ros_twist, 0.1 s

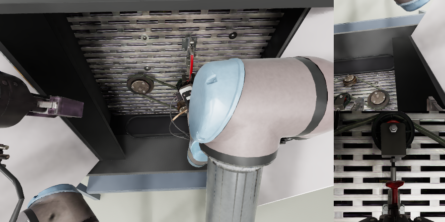R 572 -21 446, 99 10 0, -10 99 0, 0. L 260 279 643, 48 0 -88, 2 100 1, 88. Camera 66 45 939, 57 4 -82, 6 -100 0

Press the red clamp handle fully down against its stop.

right_twist: {linear: {x: -0.152, y: 0.000, z: -0.025}, angular: {x: -0.01, y: 0.23, z: -0.02}}
right_gripper: {position: 0.040}
left_twist: {linear: {x: 0.000, y: 0.000, z: 0.000}, angular: {x: 0.00, y: 0.00, z: 0.00}}
left_gripper: {position: 0.088}
